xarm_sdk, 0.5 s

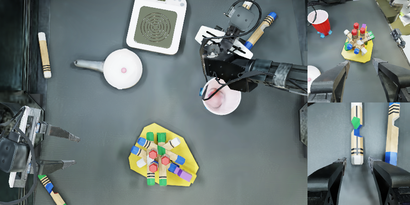R 258 -175 31, 56 -33 -76, -52 -86 -1, 35. L -53 200 258, -16 -83 -53, -98 19 0, 37. Camera 7 -5 863, 7 6 -100, 0 -100 -6
right.set_servo_cartesian([257.9, -175.2, 31.1, -179.0, -40.3, -31.8])
right.set_gripper_position(474)
left.set_servo_cartesian([-53.0, 199.9, 258.3, 179.5, -58.2, -100.6])
left.set_gripper_position(497)

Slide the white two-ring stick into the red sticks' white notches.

right.set_servo_cartesian([264.2, -180.4, 16.3, -180.4, -40.4, -30.8])
right.set_gripper_position(487)
left.set_servo_cartesian([-53.1, 199.9, 258.2, 179.3, -58.2, -100.4])
left.set_gripper_position(508)
